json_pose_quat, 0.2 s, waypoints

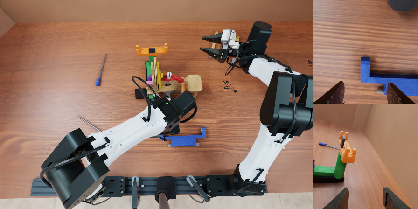R 500 -151 173, 28 96 -8, 92 -24 30, 38. L 203 7 73, 5 1 -100, 4 -100 0, 45. Camera 62 30 787, 31 0 -95, -1 -100 0
{"right": {"position": [0.500, -0.151, 0.173], "rotation": [0.319, -0.512, -0.525, -0.600], "gripper": 0.038}, "left": {"position": [0.203, 0.007, 0.073], "rotation": [0.002, -1.000, -0.020, -0.024], "gripper": 0.045}}

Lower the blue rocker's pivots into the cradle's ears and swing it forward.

{"right": {"position": [0.501, -0.150, 0.171], "rotation": [0.316, -0.515, -0.525, -0.599]}, "left": {"position": [0.197, 0.007, 0.070], "rotation": [-0.002, -1.000, -0.016, -0.003], "gripper": 0.046}}
